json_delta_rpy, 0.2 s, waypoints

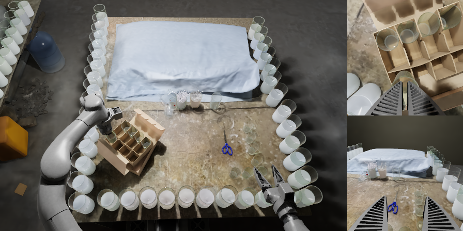R 390 -453 266, 91 9 -40, 10 -100 1, 77. L 603 296 187, -1 0 -100, -87 -49 1, 9. Camera 76 -12 1361, 48 -2 -88, -2 -100 1

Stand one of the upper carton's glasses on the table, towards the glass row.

{"right": {"position": {"x": 0.0, "y": 0.0, "z": 0.1}, "grip": 0.65}, "left": {"position": {"x": 2.4, "y": 2.5, "z": 46.5}, "rotation": {"roll": 0.5, "pitch": -0.5, "yaw": 0.5}, "grip": 0.25}}
